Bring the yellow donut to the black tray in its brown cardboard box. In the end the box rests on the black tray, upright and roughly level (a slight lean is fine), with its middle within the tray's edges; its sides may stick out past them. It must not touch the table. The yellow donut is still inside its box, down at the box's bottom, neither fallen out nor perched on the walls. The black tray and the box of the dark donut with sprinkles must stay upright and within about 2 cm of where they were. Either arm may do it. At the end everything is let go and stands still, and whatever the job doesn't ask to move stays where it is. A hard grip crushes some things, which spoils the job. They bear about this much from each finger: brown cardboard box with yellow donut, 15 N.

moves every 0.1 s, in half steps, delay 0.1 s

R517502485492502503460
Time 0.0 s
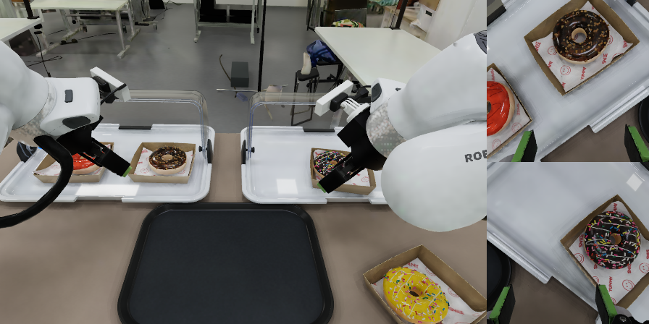C539 R548600362481588544576484563083e598487242 L438596365518585549585512448083e393489239

R536502471486504505460
R549498458479502506460
R552500452477502508460
R552504452475504510460
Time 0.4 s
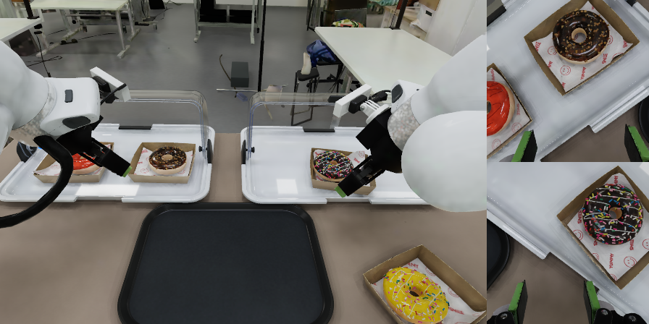C539 R556600356480592534578494562055e603487237 L438596365518585549585512448083e393489239

R532500472487502507467
R530498470488500505477
R539504459481504507487
R558502452475504508500
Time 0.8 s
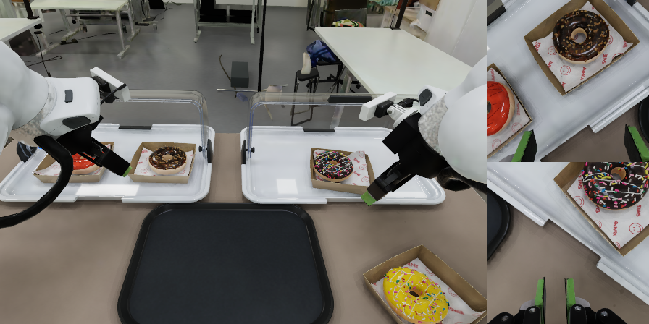C539 R564601348476594523580506560019e608488232 L438596365518585549585512448083e393489239

R534496473485502507500
R530500472486502505500
R541504463481504507500
R560502453477504508500
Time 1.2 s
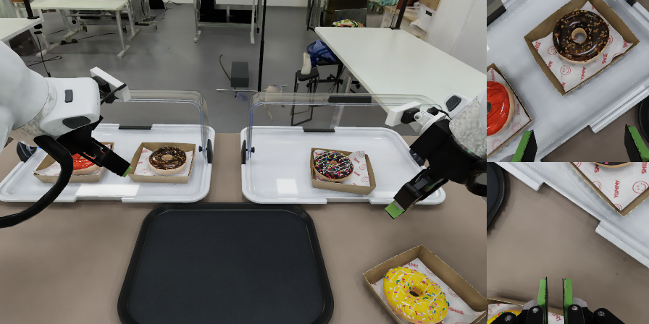C539 R573602340472595511581518556017e612490227 L438596365518585549585512448083e393489239

R536496473487502507500
R532498472486502505500
R543502463479502506500
R557500458477504508500
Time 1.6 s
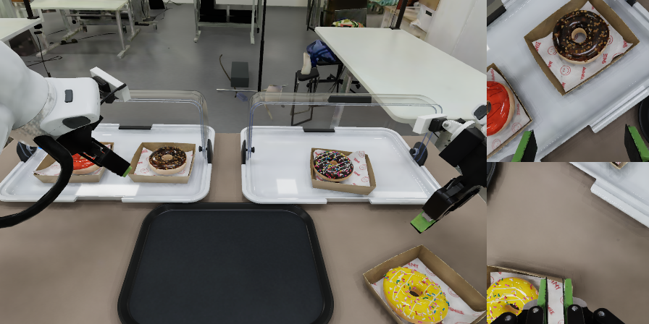C539 R581602333467594499581529550017e613491224 L438596365518585549585512448083e393489239

R536498477488502505500
R524502480490500501500
R526502478488502503500
R532500478488502503500
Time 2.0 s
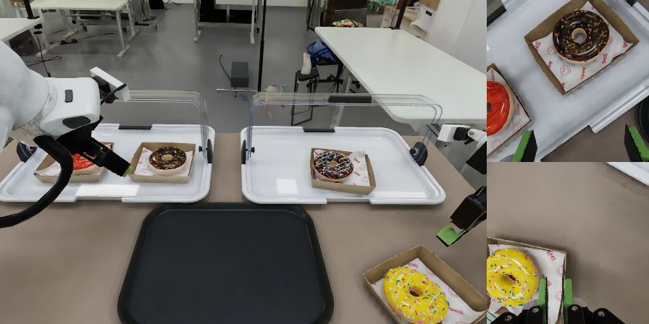C539 R589603327463592489581537545017e614491224 L438596365518585549585512448083e393489239

R523500484492500503500
R515502487494500502500
R515500489494500502500
R515498491
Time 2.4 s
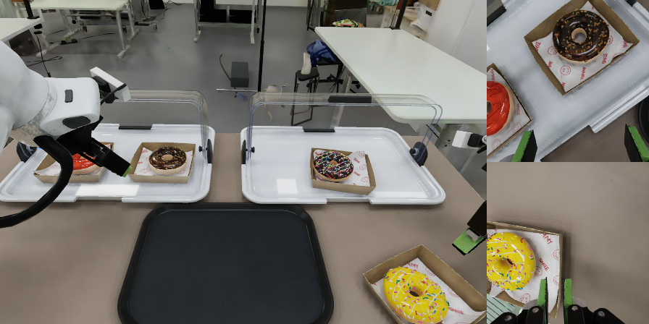C539 R593603323461591484581542542017e614491224 L438596365518585549585512448083e393489239

R513500491496500502500
R515502491496502502500
R515502491494502502500
R508498497
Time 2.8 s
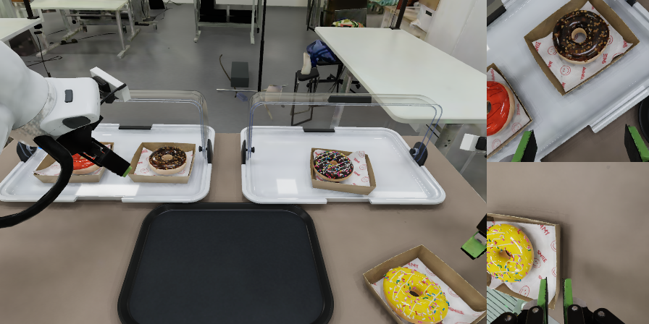C539 R596603321460590481581544539017e613491225 L438596365518585549585512448083e393489239

hold
hold
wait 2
R494514496
R489528493
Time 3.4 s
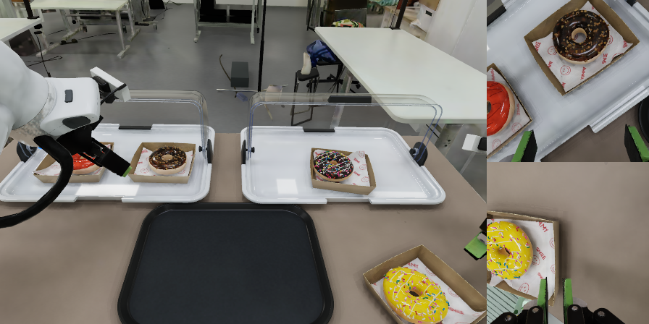C539 R596603321460589480581545539017e613490226 L438596365518585549585512448083e393489239

R479548492500502500500
R475556492
R475556492
R477550492
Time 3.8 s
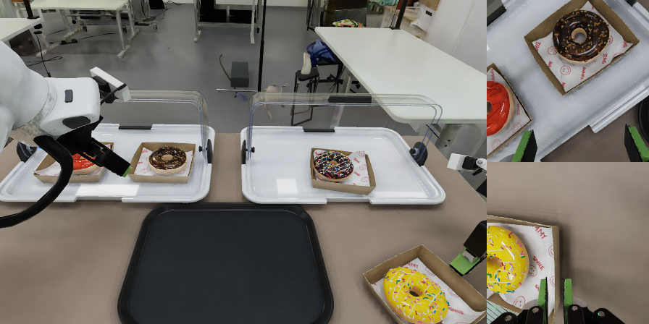C539 R592613318460589480581545538017e613490229 L438596365518585549585512448083e393489239

R482532497
R488520499
R496508502502502500487
R498504502502502500487
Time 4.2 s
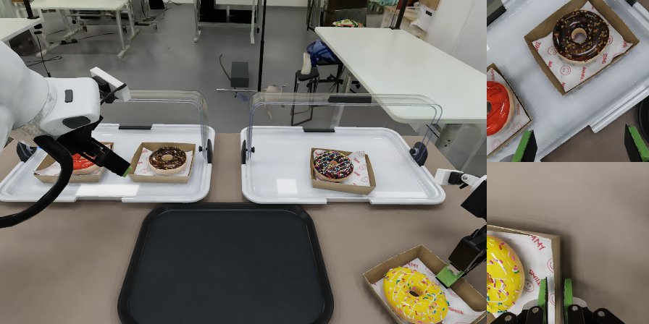C539 R589619317460589480581545538016e612489232 L438596365518585549585512448083e393489239

R500502502502502500490
hold
hold
hold
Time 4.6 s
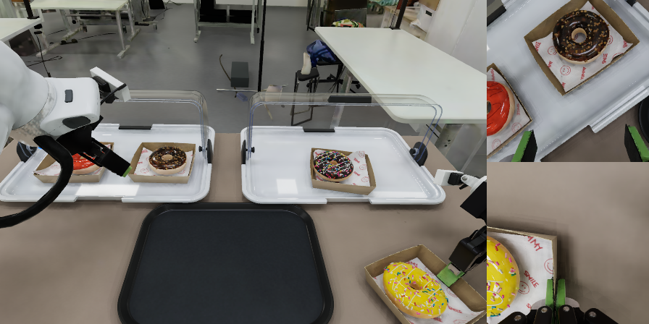C539 R589619318460590481581544538004e613489232 L438596365518585549585512448083e393489239

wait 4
R500486500
R500472500
R500448498
R502436496
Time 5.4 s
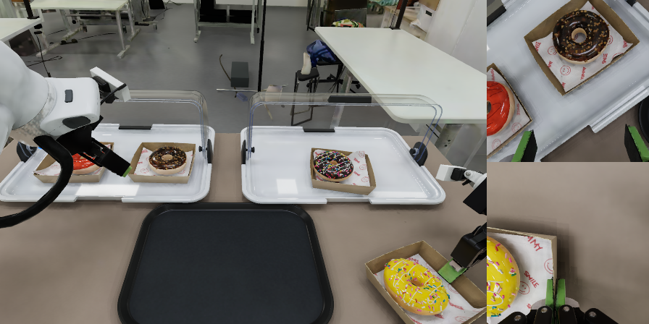C539 R589615318459590482581544538004e613490229 L438596365518585549585512448083e393489239

R502458496
R502488496
R502508500
R502502502
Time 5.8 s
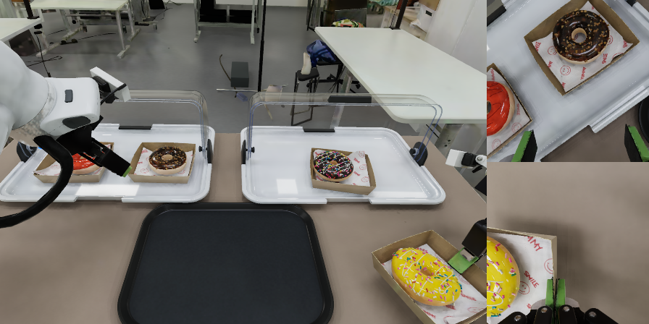C539 R589608317459590482581544538004e614491223 L438596365518585549585512448083e393489239

hold
hold
hold
hold
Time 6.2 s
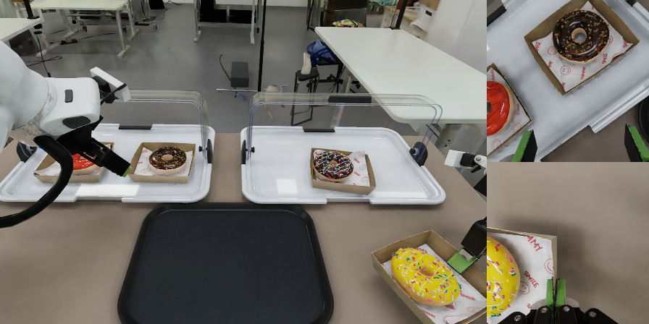C539 R589608318460590482581544538004e613491224 L438596365518585549585512448083e393489239

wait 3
R477500506
R453500512
R432502519
R432504521
R432504521
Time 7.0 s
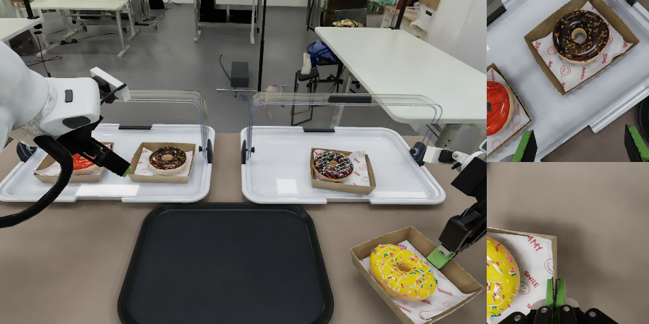C539 R579608320460590481581544538004e614490226 L438596365518585549585512448083e393489239

R455502514
R455502514
R444500518
R424502520
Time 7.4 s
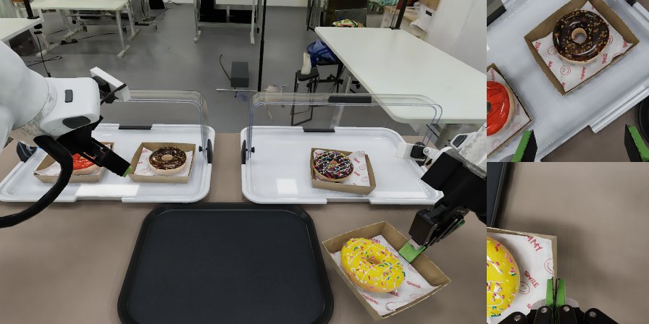C539 R569608322460590481581544538004e612489231 L438596365518585549585512448083e393489239

R453506514
R459504515
R447500516
R424502520
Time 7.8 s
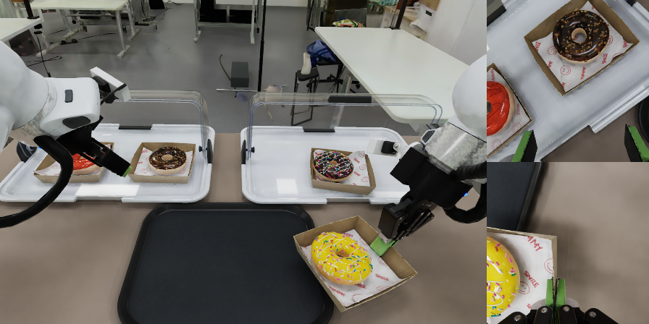C539 R557608325460590481581544538004e610488237 L438596365518585549585512448083e393489239

R451506516
R457502517
R447500516
R424502518
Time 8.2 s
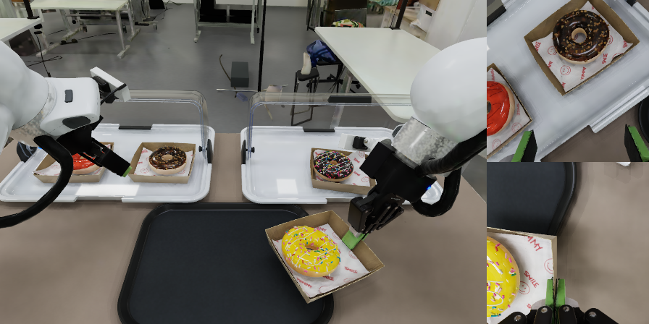C539 R546608328460590481581544538004e606487243 L438596365518585549585512448083e393489239

R451506514
R457504515
R446500518
R424504520
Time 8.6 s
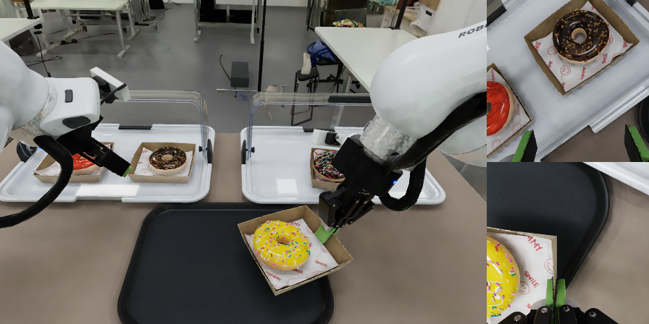C539 R534608331460590481581544538004e601487248 L438596365518585549585512448083e393489239

R451506514
R467516511
R469520512
R459526513
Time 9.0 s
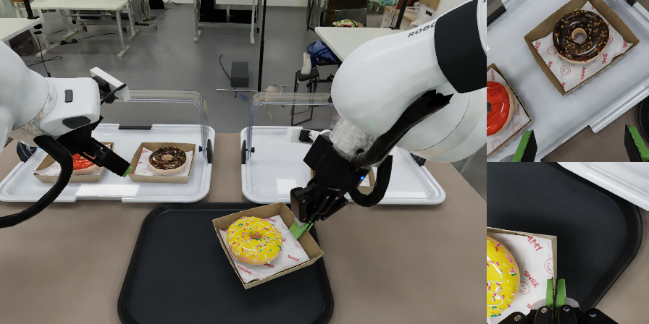C539 R524609334460590481581544538004e595488254 L438596365518585549585512448083e393489239

R467522511
R486510505
R494512502
R496520502
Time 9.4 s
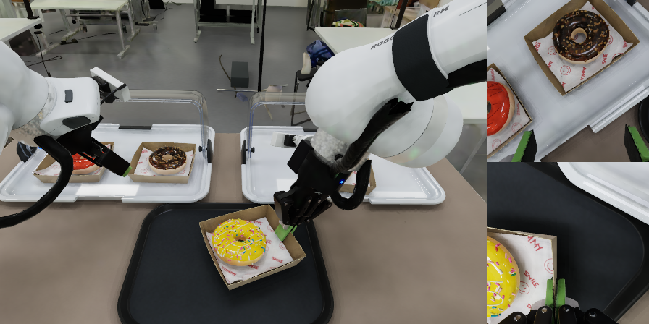C539 R519613335460590481581544538004e591488258 L438596365518585549585512448083e393489239

R496524502
R496520502
R494514502
R496516502
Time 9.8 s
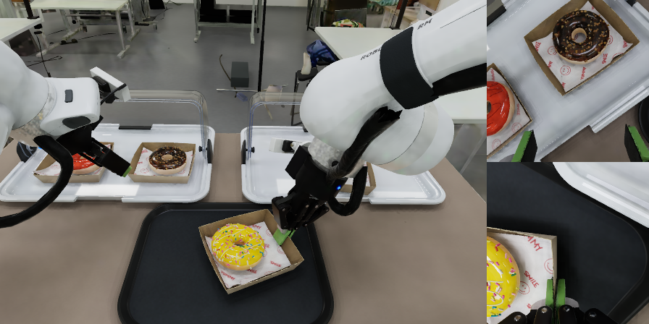C539 R519616335460590481581544538004e589489260 L438596365518585549585512448083e393489239

R496520502
R496514502
R498506502
hold
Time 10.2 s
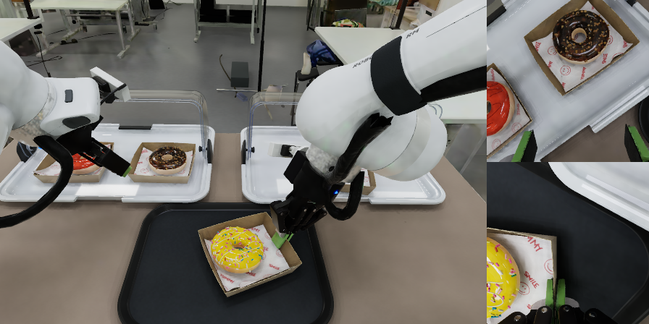C539 R518618335460590481581544538004e588489262 L438596365518585549585512448083e393489239

hold
hold
R500502502500500502514
R500502500500500500513
R500502500500500500510
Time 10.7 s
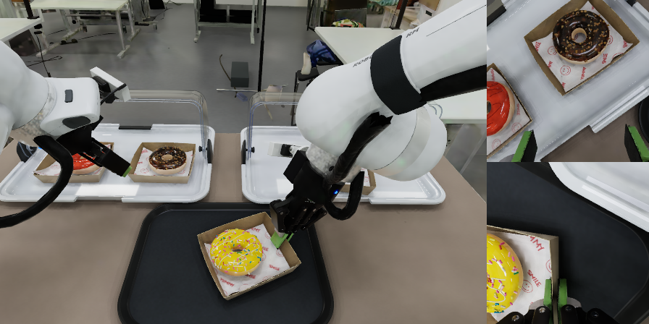C539 R518618335460589481581545538012e588489262 L438596365518585549585512448083e393489239

hold
hold
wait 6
R508484503
R513468507
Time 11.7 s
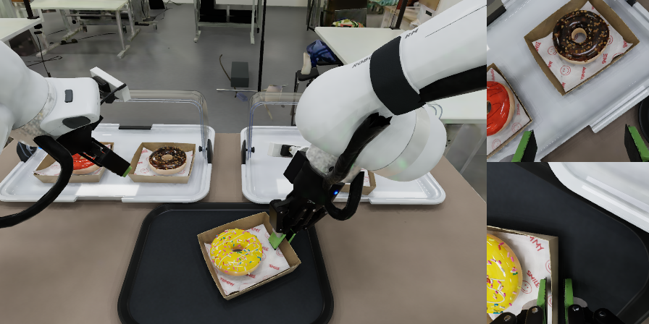C539 R518618336460590481581544538018e589489261 L438596365518585549585512448083e393489239

R525442510498500500540
R533428511498500500540
R535430513498498500540
R529438510500498500540
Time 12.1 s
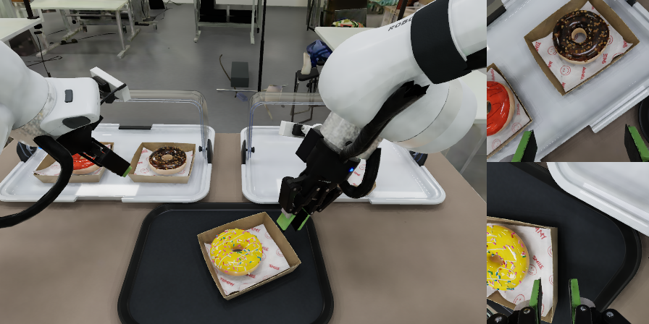C539 R523606338459589482581545538035e594488256 L438596365518585549585512448083e393489239

R521456508498500498540
R518464503498500498534
R510482501500498500525
R504494500500500500516
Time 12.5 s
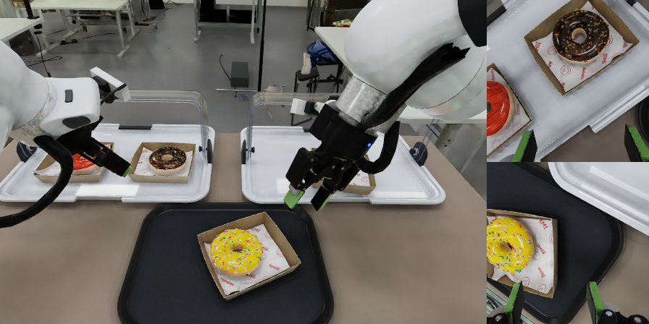C539 R527598340460590481581544538071e597487252 L438596365518585549585512448083e393489239

R502502496500500500507
hold
hold
hold
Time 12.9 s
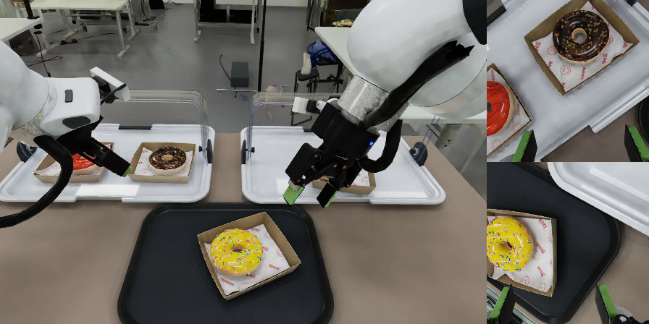C539 R528597340460590481581544538083e598487252 L438596365518585549585512448083e393489239

hold
hold
hold
hold
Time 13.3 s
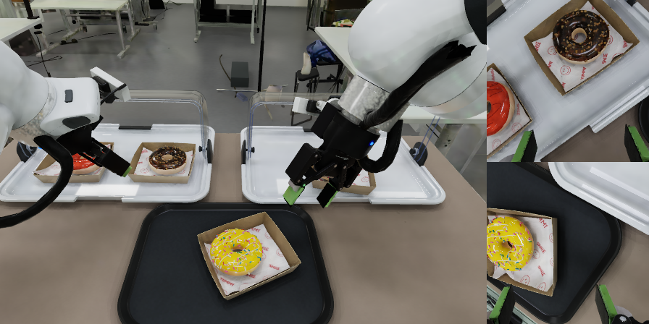C539 R528597340460590481581545538083e598487252 L438596365518585549585512448083e393489239

hold
hold
hold
hold
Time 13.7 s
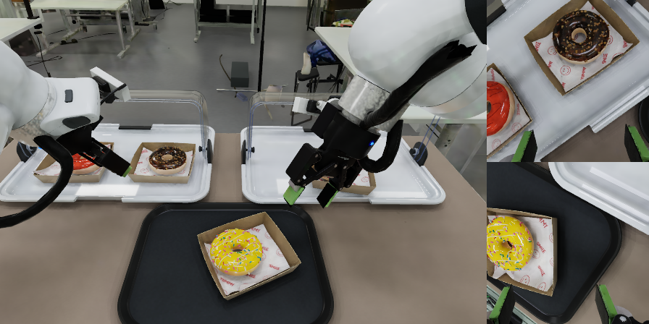C539 R528597340460590481581545538083e598487252 L438596365518585549585512448083e393489239

hold
hold
hold
hold
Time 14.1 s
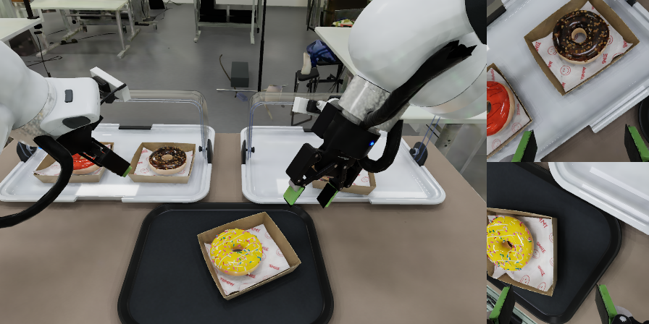C539 R528597340460590481581545538083e598487252 L438596365518585549585512448083e393489239

done
